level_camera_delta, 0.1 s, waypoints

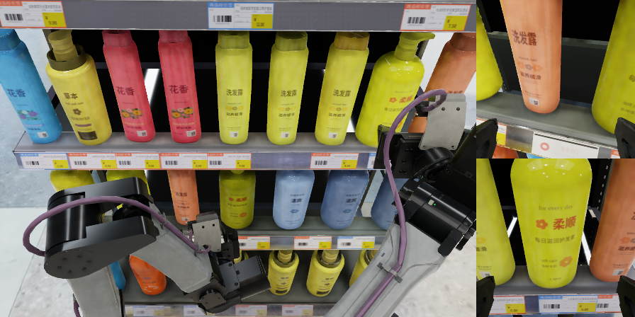R 291 421 472, 3 20 98, 100 -2 -2, 90. L -73 713 466, -22 24 94, 97 -1 23, 84. Camera 810, 1 72 69, 100 -1 0

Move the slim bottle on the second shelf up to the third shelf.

R501498515502500501500 L487474515508500499501
